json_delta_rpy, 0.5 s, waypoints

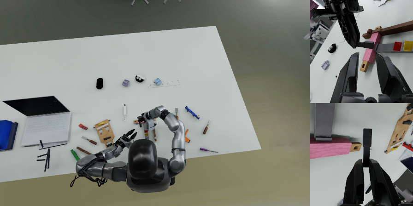R 307 51 88, -1 62 -79, -35 73 58, 7. L 228 85 101, 69 -67 -27, -63 -37 -68, 23. Camera 24 -35 1083, 38 -3 -93, -7 -100 0

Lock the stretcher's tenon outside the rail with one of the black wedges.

{"right": {"position": {"x": -6.1, "y": 2.4, "z": -3.0}, "rotation": {"roll": 4.2, "pitch": 16.7, "yaw": -15.6}, "grip": 0.00}, "left": {"position": {"x": 9.8, "y": -6.2, "z": -4.6}, "rotation": {"roll": -3.4, "pitch": 3.4, "yaw": 1.1}, "grip": 0.30}}
